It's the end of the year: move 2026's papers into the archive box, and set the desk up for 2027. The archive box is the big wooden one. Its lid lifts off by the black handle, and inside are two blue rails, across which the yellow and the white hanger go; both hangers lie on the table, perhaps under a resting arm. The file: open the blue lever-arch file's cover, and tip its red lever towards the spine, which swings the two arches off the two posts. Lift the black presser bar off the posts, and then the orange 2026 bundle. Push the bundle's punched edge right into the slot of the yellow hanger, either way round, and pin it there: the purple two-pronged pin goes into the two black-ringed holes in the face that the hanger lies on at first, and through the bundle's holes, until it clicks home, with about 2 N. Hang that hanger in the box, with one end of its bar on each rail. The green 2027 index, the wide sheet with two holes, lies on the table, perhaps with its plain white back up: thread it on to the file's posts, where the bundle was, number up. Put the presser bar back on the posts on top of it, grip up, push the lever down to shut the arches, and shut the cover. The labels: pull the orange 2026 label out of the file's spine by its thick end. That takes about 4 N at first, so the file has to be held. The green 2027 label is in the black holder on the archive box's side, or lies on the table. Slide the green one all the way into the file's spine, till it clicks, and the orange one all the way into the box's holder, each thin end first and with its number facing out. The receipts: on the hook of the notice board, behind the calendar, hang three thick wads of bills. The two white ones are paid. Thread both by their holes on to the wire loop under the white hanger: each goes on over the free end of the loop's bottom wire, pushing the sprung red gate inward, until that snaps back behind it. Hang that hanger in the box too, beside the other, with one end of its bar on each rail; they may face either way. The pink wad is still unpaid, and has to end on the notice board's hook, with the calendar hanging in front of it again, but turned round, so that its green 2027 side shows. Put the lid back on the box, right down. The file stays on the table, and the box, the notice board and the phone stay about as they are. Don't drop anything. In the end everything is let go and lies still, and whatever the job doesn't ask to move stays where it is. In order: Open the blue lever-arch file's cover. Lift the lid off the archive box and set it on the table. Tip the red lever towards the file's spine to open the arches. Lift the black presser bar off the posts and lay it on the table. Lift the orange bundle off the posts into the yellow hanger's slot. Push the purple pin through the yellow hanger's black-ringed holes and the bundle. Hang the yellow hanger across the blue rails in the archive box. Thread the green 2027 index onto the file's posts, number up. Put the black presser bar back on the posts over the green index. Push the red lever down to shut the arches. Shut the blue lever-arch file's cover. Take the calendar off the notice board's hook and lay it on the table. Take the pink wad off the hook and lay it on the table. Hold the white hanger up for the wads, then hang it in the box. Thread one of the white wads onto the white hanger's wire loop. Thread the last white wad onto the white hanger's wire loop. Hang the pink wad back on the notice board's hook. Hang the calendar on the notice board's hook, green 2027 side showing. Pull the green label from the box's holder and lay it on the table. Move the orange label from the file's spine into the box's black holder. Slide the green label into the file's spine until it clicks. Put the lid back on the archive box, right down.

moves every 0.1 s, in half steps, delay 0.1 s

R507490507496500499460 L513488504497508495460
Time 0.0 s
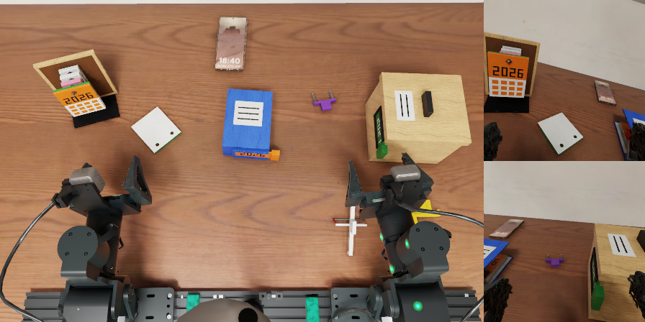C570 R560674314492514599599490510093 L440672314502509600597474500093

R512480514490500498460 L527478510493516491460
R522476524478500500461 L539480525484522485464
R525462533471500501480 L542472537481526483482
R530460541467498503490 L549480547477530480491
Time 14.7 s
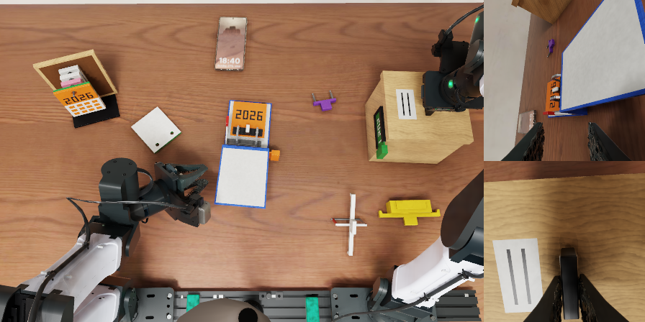C570 R594683345502597524600499494012 L481695314576542550496580440031

L497506544464442496500
L497510544464442498500
L497510544466442498500
L497510544466442498500
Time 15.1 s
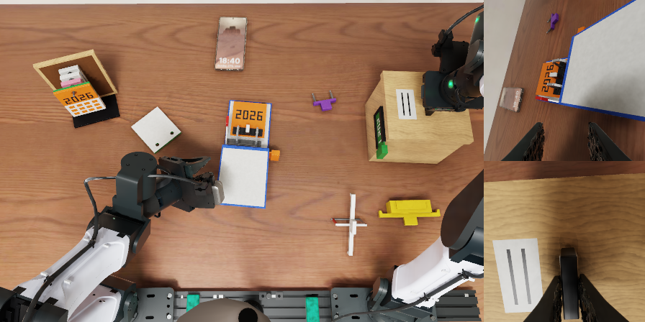C570 R594683345502597524600499494012 L483695318564551557512567426031

L495510544468442497500
L495510542470444497500
L497510540472444497500
L500510538472444497500
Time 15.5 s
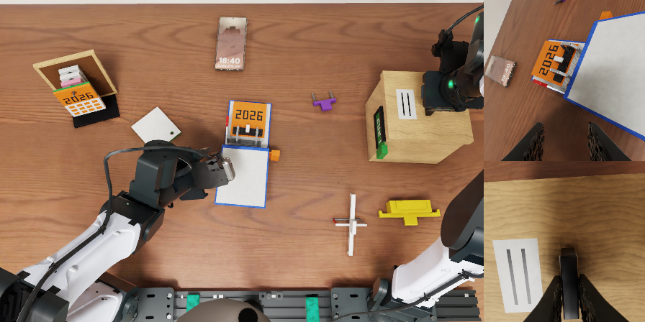C570 R594683345502597524600499494012 L484697324551561560530553421031

L500510538472444497500
L500508538474444498500
L500508538476446498500
L502508537476446498500
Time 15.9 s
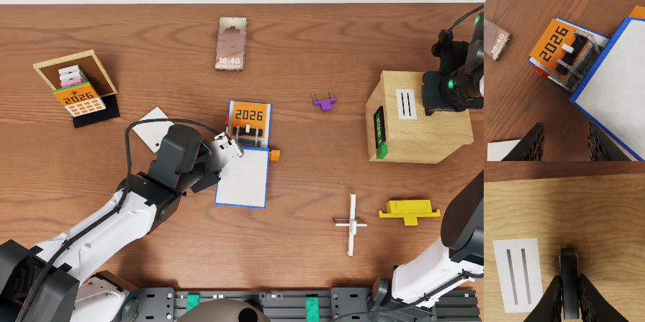C570 R594683345502597524600499494012 L485698328537572559549539422031

L502510537476446498500
L506508536478448498500
L506508536478448498500
L509508534478448498500
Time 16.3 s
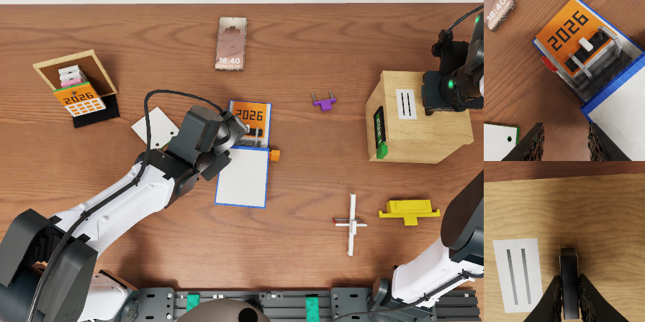C570 R594683345502597524600499494012 L486700333524581554566527430031

L506508536480448499500
L506508536480448499500
L507508534478448496500
L509510534477450494500
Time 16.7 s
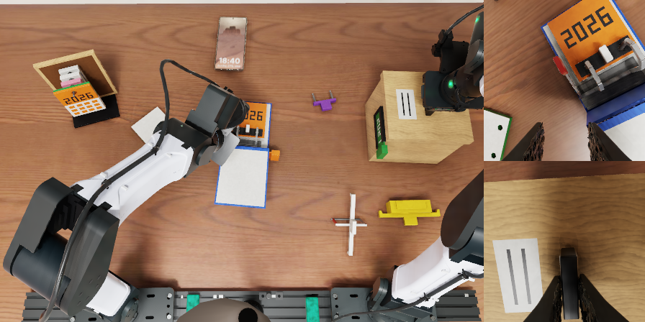C570 R594683345502597524600499494012 L487701338513589544582516444031

L509510534477450494500
L511510534477450494500
L509510534476448496500
L508510536476448496500
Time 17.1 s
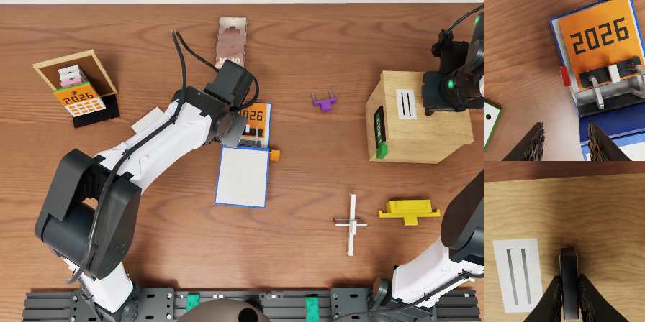C570 R594683345502597524600499494012 L489701342506594532592508462031

L509512534476452496500
L509512534476456498500
L508514528486468498500
L509514522496480497500
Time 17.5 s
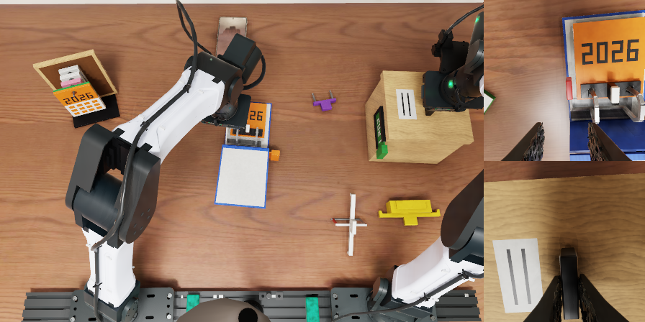C570 R594683345502597524600499494012 L491700347501598519598502482031

L499522504496490501500
L492528499495494505500
L489534494495496507500
L487534494495496507500
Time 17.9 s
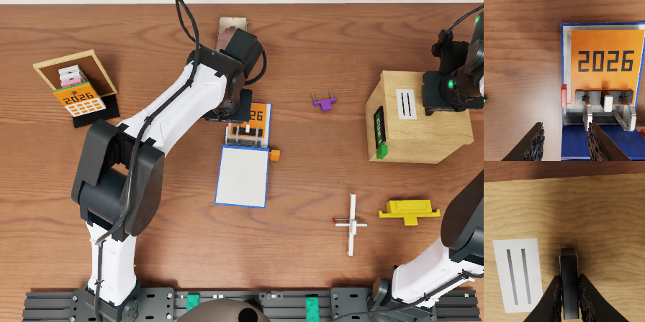C570 R594683345502597524600499494012 L492700348503598518599499487031

L490534498497496506500
L491536503497496504500
L491536505498496502500
L489536502497496504500
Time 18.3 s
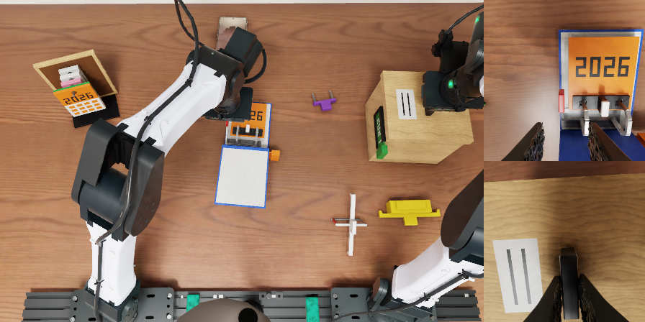C570 R594683345502597524600499494012 L493700350505598520599498487031

L487538496495496505500
L485540491493496507500
L486538489493496507500
L486538489492496509500
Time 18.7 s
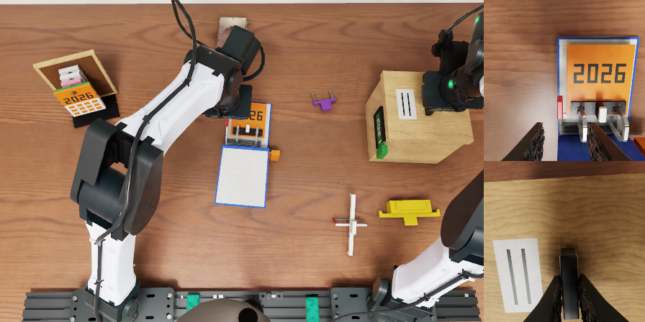C570 R594683345502597524600499494012 L493700351507597521599496488031

L487538490492496509500
L487538490492496509500
L487532490495498507500
L491516494
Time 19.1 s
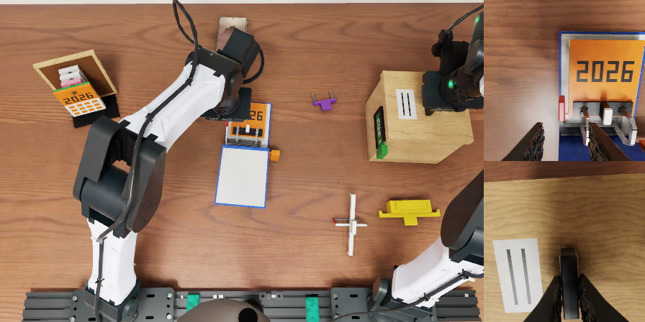C570 R594683345502597525600499494012 L492704350505598519599497489031

L496504499
L497498504
L497498504
L497498504
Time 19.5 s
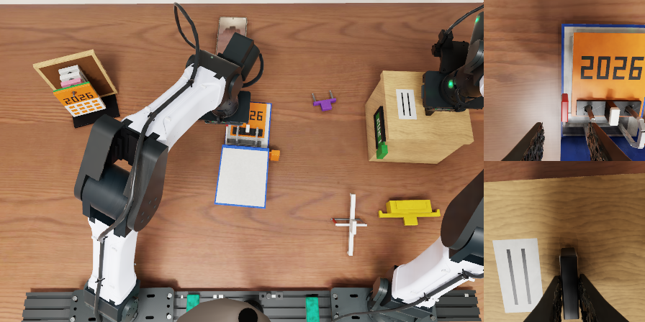C570 R594683345502597525600499494012 L491705349504598518599497489031

hold
hold
hold
hold
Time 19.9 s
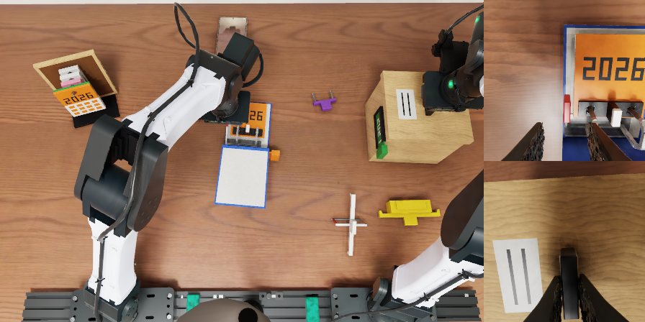C570 R594683345502597525600499494012 L491705349504598518599498489031

R498488500 L498516500499504504500
R498476500 L494532501497506506500
R500468502 L494540501497506506500
R501462506 L494540499497506504500
R505442505 L496528501498506502500
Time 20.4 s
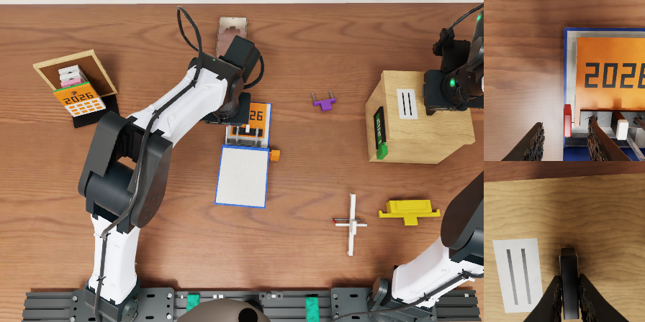C570 R593681345502597523600500494012 L491709350503598519599499489031

R510422504 L497518504
R511436510 L498512502
R529446521512500498490 L499510504
R543454521514498500490 L503506507502504500500
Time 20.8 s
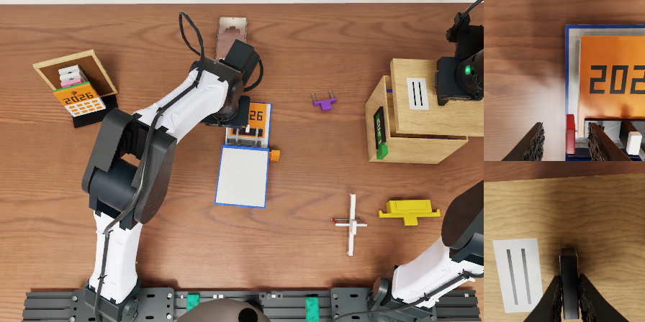C570 R595670345503597525600499494012 L491712351502598518599500488031

R555444525518496499490 L503506507
R554442527520494499490 L501504504500502498500
R552444529520494499490 L502504500500500498500
R554448529520494499490 L502502498498498498500
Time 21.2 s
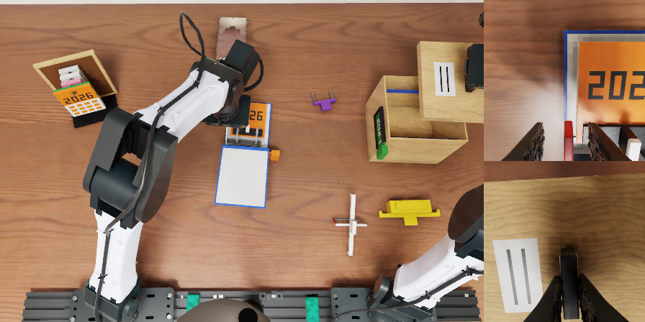C570 R605661348507594535600496491012 L491713352503598519599500488031

R533466522514494500490 L501504496
R537474522514494498490 L499504494
R548476526517496495490 L499504494
R568470531523498494490 L499504494
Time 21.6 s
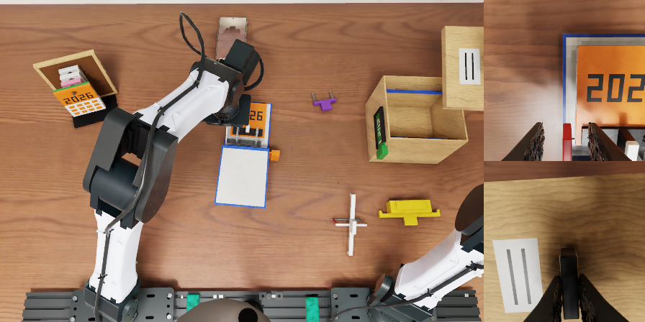C570 R614655350509590542599494491012 L491712352503598520599499488031

R555476525519498495490 L499504494
R552496515517498495490 L499504494
R557512509517500493490 L499504496
R557528499513502494490 L501502496
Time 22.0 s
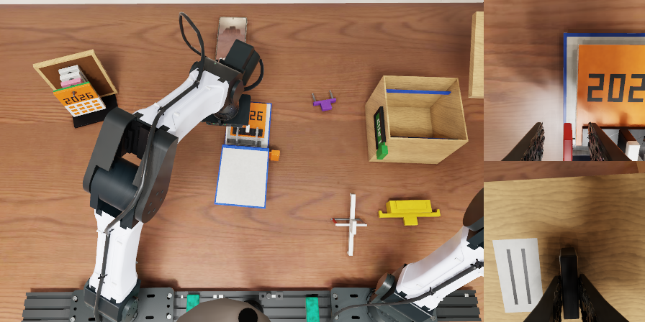C570 R626652353517584552598489487012 L491713352503598519599499489031

R545546487502504498490
R534550489498504500490
R532558493496504499490
R525552494494504501490
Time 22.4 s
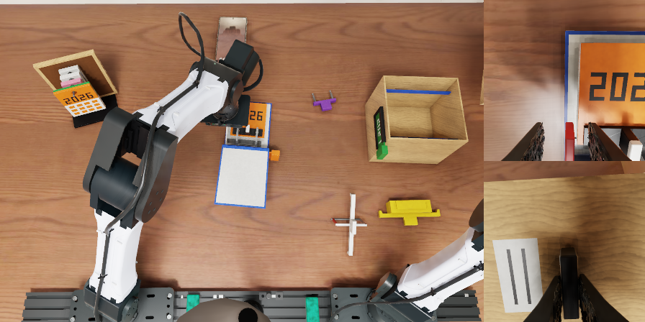C570 R636660352521582553598486483012 L491713352503598519599499489031

R528566490489506504490
R534580489487506506490
R538596488483508507490
R531586487485506508490
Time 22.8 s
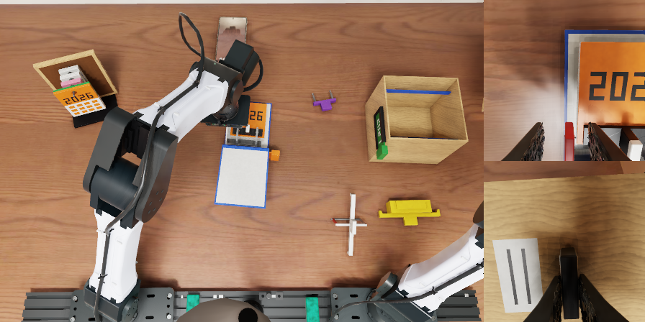C570 R641668351522584550597486480012 L491713352503598519599499489031

R530582491484506510490
R532582493484506512490
R537582494484506512490
R531582495484506512490
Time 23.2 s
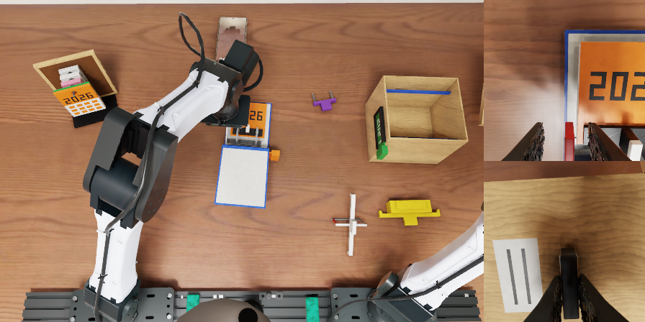C570 R646682349519589541597490477012 L491713352503598519599499489031

R523576496484504512490
R515578496484502512490
R510554500490500509490
R506558499489500508490
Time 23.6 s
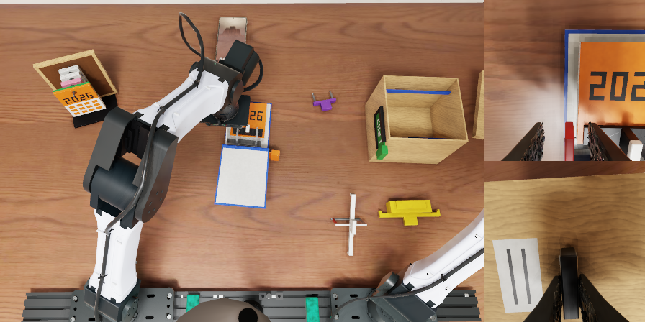C570 R649695347514594532597495475012 L491713352503598519599499489031

R504556499489500508490
R504562501488500510490
R500560498488500510490
R502542500493500507490
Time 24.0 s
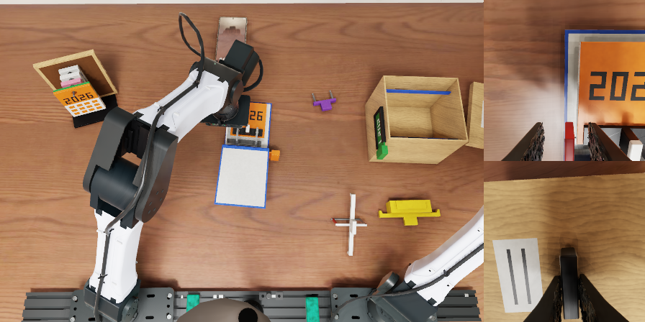C570 R649705346509596526597498475012 L491713352503598519599499489031

R502530500
R502524502498500502490
R500528500
R496534497
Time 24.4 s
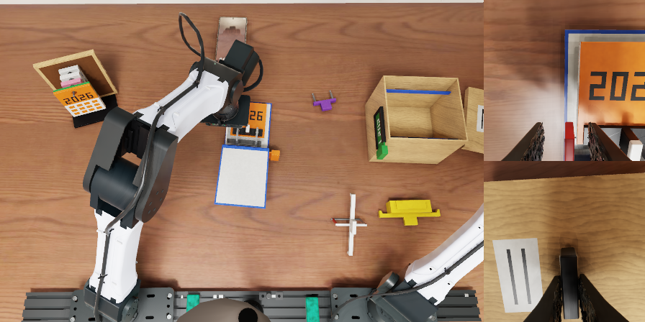C570 R649708346508597525597499475012 L491713351503598519599499489031

R493538493495500505490
R491538490495500507490
R492538497495500505490
R495536503497498504490
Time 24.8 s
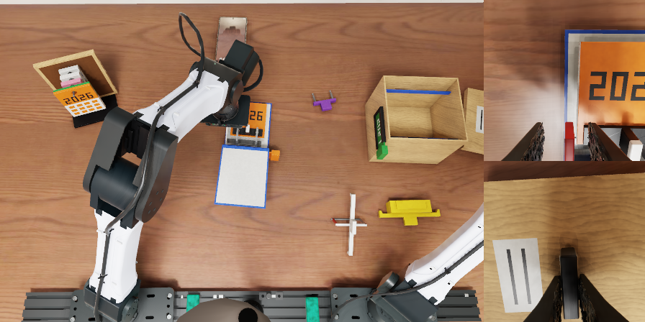C570 R650710346508597525597499475012 L491713351503598519599499489031

R493534503
R492530501
R490526500497498506490
R490524500
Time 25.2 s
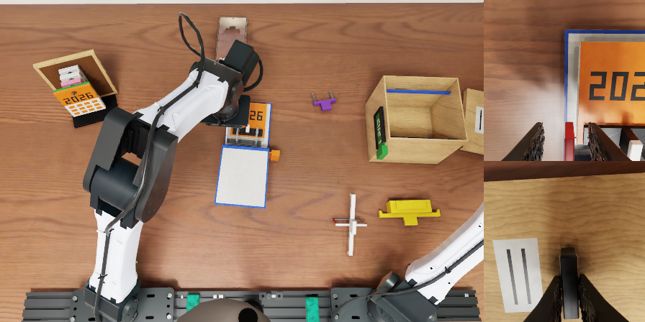C570 R650712347508596525597498475012 L491713351503598519599499489031

R490522500
R490522500
R490520500
R494512501
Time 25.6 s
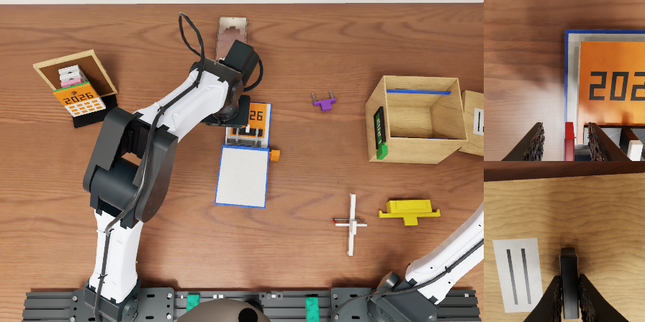C570 R650714346507597524597499475012 L491713351503598519599499489031

R494504501
R496502501
hold
hold
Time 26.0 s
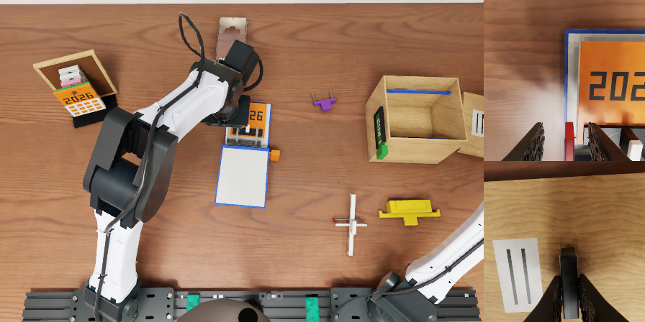C570 R650715346506597524597500475012 L491713351503598518599499489031

R498500502500500500523 L500500500500500500469
R500500500500500500523 L500500500500500500469
R500500500500500500517 L500500500500500500491
L500500500500500500495
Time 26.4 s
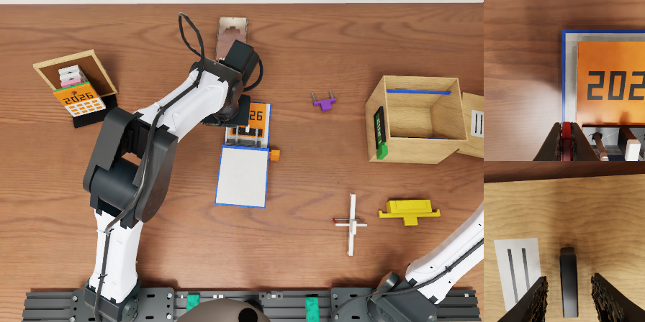C570 R650715346506597524597500475034 L491713351503598518599499489006

L500500500500500500495
L500500500500500500495
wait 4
R504470499503502496500 L505484497516502499495
R511440498505502495500 L509470493533502499495
R510438500505502493500 L503468494530502501495
R511424506508500491500 L501468492536500500495
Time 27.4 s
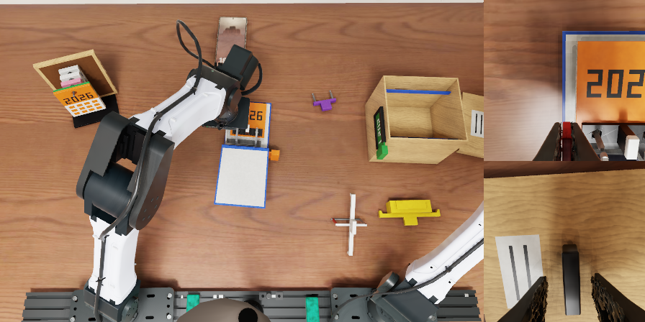C570 R649715345505597523597501475034 L491712351504597525599499488006

R517412509510500487500 L500464490545500497495
R511408498508500491500 L499464484549498498495
R506410487505500493500 L497466483545498497495
R510420489505502493500 L494470487533496499495
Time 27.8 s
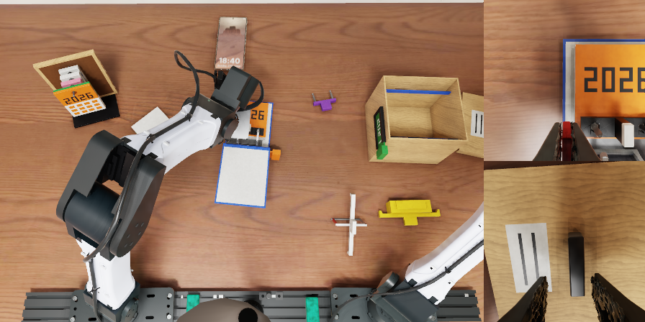C570 R647712344503598521597502475034 L492710350507588546599499487006

R516432499508502491500 L494470485533498499495
R517442505510500491500 L495470483538500500495
R517444509510500489500 L493470479547500500495
R517444509510500489500 L493470479545500499495
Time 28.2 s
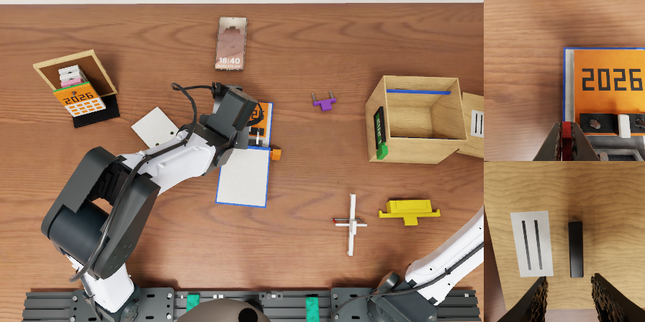C570 R647709342502598520597503475034 L492708348509578562599499487006

R515444509510500491500 L493474483532500501495
R515450509508502491500 L492482489516498503495
R511466506505502493500 L491490492506498501495
R504488501 L491496492
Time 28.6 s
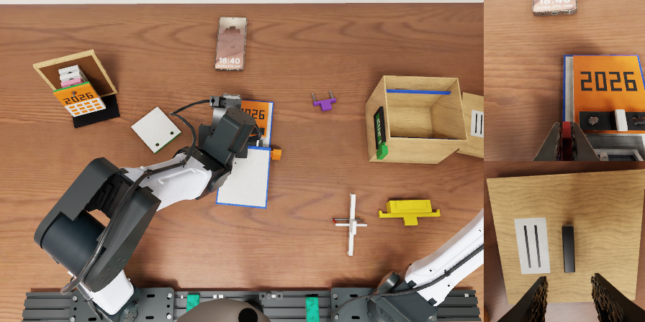C570 R649703343506597523597500475034 L492707346510569572599499487006

R500502498 L489502492500498500495
R498506498 L489504492
R498506498 L489502492
R498506498 L491502492
R500506498 L493502491
R500506498 L493504491
R500506498 L493502491
R498506498 L491504490
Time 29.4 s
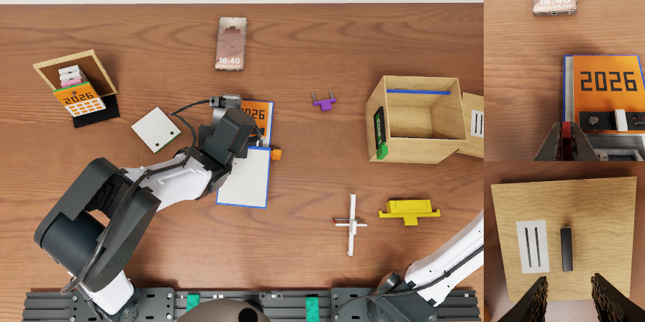C570 R649702343507597524597499475034 L492707346510569572599499487006

R498506500 L493504493
R498506500 L493504493
R498506500 L495504495
R498506500 L495502495
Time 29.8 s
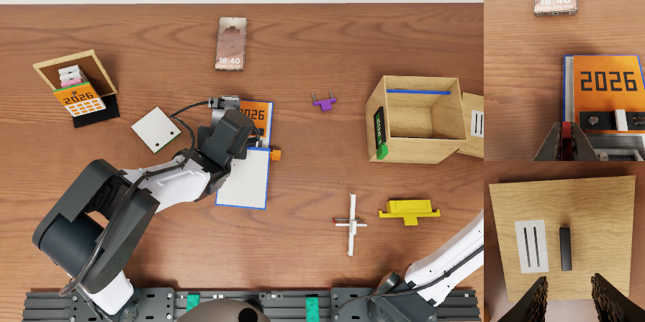C570 R649702343507597524597499475034 L491707346510568572599499487006

R498506500 L494502497
R498504498 L496504497
R498504498 L498502498
R498504498 L498502498
R498504500
R498504500
R498504500
R500504498
R500504498
R500504498
R498504500
R498504500
R498504500
R500504500
R500504500
L498500502500500500521
